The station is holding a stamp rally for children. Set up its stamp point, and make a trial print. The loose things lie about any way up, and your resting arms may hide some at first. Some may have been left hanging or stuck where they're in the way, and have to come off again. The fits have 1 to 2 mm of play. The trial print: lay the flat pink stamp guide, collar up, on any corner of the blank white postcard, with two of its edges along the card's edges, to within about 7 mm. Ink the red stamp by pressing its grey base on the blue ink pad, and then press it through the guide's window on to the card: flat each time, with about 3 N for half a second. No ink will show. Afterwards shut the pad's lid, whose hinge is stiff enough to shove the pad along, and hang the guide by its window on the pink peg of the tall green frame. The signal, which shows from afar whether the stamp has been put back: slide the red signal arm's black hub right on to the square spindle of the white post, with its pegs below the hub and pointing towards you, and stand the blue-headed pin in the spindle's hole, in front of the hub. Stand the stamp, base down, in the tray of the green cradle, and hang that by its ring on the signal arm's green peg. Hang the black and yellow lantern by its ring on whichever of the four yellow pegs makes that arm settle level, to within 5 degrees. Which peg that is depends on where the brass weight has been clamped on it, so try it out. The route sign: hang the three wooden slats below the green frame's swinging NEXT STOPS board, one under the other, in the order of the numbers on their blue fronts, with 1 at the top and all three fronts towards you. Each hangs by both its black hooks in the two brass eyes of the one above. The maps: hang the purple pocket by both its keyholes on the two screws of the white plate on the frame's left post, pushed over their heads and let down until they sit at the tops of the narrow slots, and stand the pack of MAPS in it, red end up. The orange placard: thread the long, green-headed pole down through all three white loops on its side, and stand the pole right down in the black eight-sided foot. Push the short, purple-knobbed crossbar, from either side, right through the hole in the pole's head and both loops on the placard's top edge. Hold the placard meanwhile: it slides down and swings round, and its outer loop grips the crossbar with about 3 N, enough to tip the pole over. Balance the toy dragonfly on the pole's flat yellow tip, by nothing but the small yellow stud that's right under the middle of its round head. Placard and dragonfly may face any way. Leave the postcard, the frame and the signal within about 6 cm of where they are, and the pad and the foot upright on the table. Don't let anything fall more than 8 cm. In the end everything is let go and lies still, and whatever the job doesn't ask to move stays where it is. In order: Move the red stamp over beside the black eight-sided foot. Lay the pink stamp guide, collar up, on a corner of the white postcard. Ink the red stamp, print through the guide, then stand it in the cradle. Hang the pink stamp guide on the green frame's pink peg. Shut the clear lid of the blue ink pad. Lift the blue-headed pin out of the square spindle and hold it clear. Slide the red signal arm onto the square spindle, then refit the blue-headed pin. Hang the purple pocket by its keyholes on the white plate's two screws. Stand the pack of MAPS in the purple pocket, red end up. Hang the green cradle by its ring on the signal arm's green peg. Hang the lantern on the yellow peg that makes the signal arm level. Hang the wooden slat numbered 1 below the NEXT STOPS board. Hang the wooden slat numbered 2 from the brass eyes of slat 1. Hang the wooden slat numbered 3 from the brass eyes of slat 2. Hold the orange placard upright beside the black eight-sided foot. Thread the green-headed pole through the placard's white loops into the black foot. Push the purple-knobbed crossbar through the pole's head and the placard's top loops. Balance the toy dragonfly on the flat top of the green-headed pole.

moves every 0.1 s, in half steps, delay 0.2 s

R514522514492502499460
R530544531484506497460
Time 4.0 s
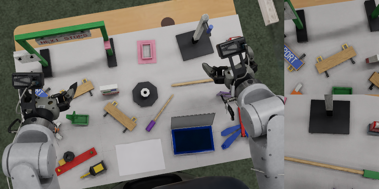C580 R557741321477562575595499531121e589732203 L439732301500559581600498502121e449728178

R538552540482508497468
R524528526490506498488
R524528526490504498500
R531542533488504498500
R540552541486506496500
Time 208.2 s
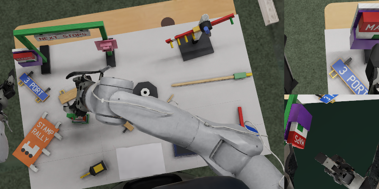C580 R450749294448583521485515402077e555714252 L395750312489545588599500512074e391686185

R521568467488496496500
R519572471490496496500
R518574477492496497500
R515570480492496497500
R512546490494498497500
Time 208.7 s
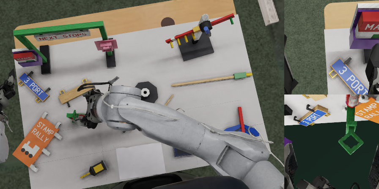C580 R455766284448585510490506401077e561719247 L395750312490545589599500512074e390686185

R507536493
R505534493498498500500
R507538491
R507532495496500497500
R505524495
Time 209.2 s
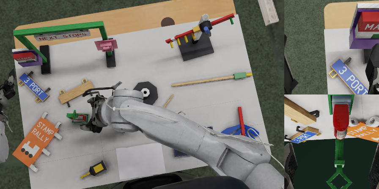C580 R457777281449586506492502400077e562721245 L395750312490545589599500512074e390686185

R501518494
R497514493498498502500
R499514494
R501514496
R501514494
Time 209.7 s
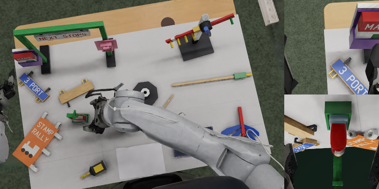C580 R458782281449586504493500400077e562721245 L395750312490545589599500512074e390686185

R501512496
R501506496
hold
hold
hold
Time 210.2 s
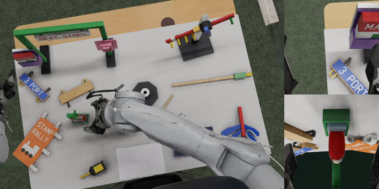C580 R458784280449586504493500400077e562721244 L395750312490545589599500512074e390686185

hold
R478510501498498498480
R461518502498498498480
R457514501500498500489
R469516501
R482520501
R488520500
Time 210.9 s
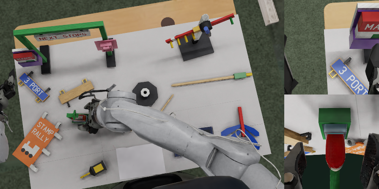C580 R452788280450586503494499400057e555719245 L395750312490545589599500512074e390686185

R488516500
R490512500
R492510501
R492508501
R492508501
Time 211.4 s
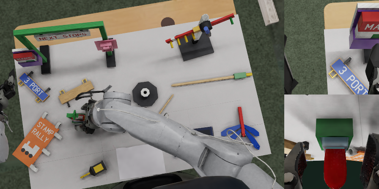C580 R450792280450587503494499400057e550717244 L395750312490545589599500512074e390686185

R492508501
R494506501
R496502501
hold
hold
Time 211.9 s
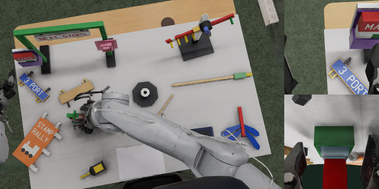C580 R448794280450587502494499400057e548716244 L395750312490545589599500512074e390686185

hold
R500498500500500500460
R500500500500500500460
R500502500500500500469
R502502500500500500479
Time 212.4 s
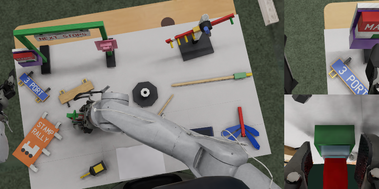C580 R448794280450587503494499400044e548716244 L395750312490545589599500512074e390686185

R502502500500500500479
R502502500500500500479
R500492500
R500482500
R498462500
R498450502
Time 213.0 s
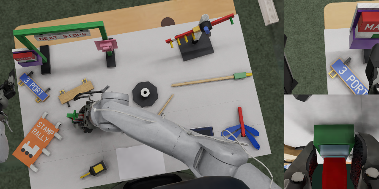C580 R448794280450587502494500400035e549716244 L395750312490545589599500512074e390686185

R522454514500512502490
R549464524500522502490
R564474528500524502490
R565476526500522502490
R567478525500522500490
